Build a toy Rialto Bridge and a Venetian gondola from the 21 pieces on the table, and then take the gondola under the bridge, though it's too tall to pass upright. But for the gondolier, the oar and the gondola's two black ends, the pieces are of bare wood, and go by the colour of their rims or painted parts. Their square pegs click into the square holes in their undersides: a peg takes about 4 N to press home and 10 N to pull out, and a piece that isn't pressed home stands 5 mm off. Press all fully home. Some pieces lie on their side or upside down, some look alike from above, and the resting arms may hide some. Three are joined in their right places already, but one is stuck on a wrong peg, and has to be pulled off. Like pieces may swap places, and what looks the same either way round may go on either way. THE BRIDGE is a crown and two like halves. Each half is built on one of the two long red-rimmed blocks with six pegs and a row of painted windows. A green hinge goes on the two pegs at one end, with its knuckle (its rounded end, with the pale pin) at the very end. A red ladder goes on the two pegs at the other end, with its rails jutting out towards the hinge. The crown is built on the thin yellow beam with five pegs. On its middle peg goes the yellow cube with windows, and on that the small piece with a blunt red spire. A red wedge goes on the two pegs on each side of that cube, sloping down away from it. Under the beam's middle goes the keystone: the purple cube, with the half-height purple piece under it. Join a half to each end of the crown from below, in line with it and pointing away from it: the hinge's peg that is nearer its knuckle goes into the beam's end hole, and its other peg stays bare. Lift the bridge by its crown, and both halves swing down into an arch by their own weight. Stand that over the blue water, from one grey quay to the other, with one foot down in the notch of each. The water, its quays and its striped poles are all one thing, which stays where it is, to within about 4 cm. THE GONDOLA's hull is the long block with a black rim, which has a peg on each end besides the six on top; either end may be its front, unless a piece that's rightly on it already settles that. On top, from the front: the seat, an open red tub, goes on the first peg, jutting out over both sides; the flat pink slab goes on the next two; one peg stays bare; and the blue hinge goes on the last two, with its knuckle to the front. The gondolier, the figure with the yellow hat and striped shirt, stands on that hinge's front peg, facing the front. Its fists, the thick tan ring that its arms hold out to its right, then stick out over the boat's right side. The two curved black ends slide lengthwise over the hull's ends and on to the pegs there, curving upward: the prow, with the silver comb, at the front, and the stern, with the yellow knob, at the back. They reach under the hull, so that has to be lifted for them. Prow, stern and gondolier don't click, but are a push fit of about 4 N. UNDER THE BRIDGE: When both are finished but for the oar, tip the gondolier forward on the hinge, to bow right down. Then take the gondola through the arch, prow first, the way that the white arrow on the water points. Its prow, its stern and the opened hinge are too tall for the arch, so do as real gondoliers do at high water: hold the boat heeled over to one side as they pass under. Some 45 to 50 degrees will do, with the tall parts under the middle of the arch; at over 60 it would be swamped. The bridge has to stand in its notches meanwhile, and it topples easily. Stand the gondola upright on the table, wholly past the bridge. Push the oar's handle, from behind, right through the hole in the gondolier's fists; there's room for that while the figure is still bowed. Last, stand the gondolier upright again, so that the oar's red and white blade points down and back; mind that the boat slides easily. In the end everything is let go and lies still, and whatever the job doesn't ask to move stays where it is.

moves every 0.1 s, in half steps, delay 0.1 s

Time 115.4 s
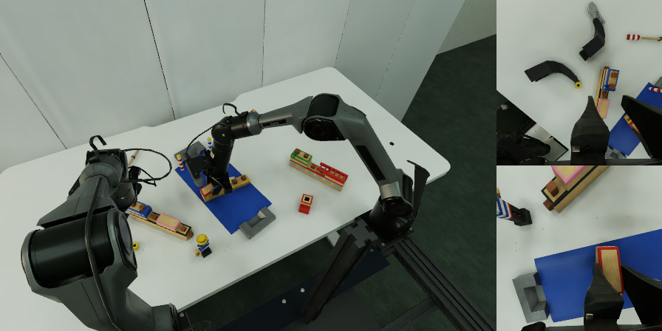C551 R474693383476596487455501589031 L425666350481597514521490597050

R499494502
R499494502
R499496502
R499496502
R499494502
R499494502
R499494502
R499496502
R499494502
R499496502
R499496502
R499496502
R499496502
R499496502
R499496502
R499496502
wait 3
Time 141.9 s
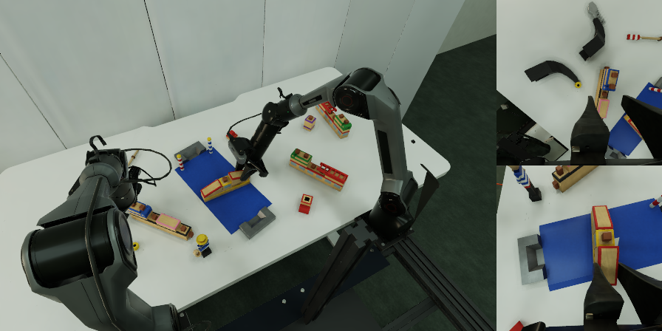C551 R495691394455586476456502590031 L425666350481597514521490597050

R514524492500496496490
R512524491498496495490
R513524489498496495490
R508516489
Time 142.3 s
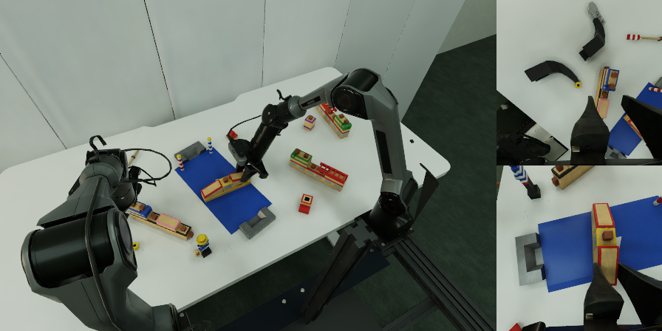C551 R495693394456586476455502589031 L425666350481597514521490597050

R507512488
R506512489
R505512491
R503512495
R502512496501498498490
R503512499
R504512502
R503512504502500496490
R502510505
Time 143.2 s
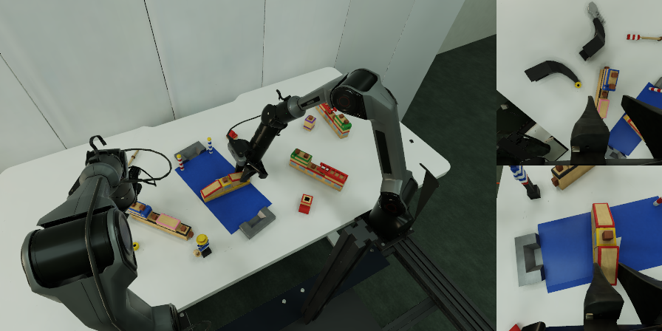C551 R494693394456586476455502589031 L425666350481597514521490597050

R503510506
R503512506504500497490
R510520503502498496490
R515528497501496494490
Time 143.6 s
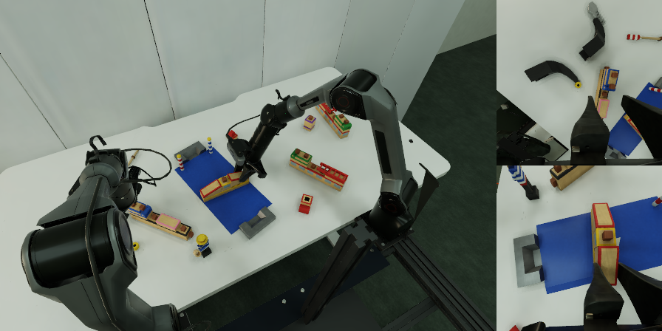C551 R494693395456586476455502590031 L425666350481597514521490597050

R526544489500496491490
R536560483498494487490
R546572478495492484490
R558584473494492478490
R562584470492492477490
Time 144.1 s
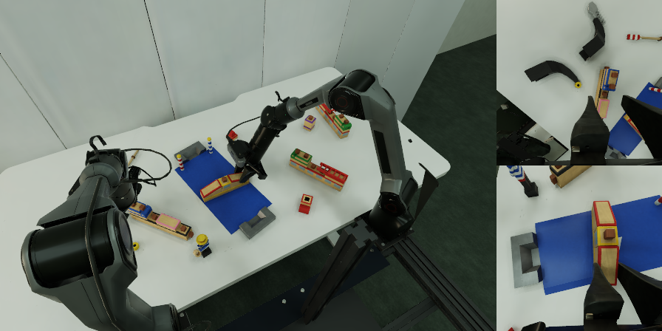C551 R494694395456586476455501589031 L425666350481597514521490597050

R565586469493492476490
R564586471493492476490
R564584471493492476490
R555572475493494480490
R546562479493494483490
R528538486497496489490
R511516492497498496490
R505506498498500499490
R503500499499500502490
hold
R504502500
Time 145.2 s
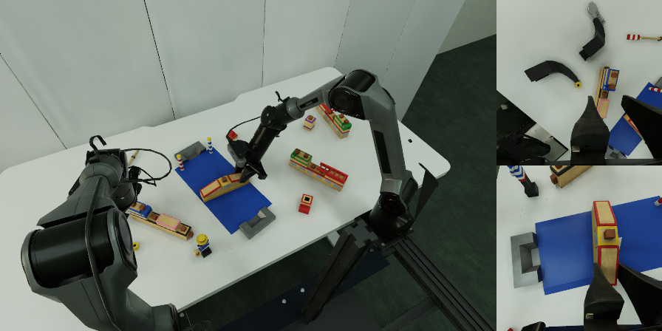C551 R494694395455586476454501589030 L425666350481597514521490597050

R506504501
R506502501
R506502501
R506504501
R506504501
R506504501
R506504501
R506504501
R506502501
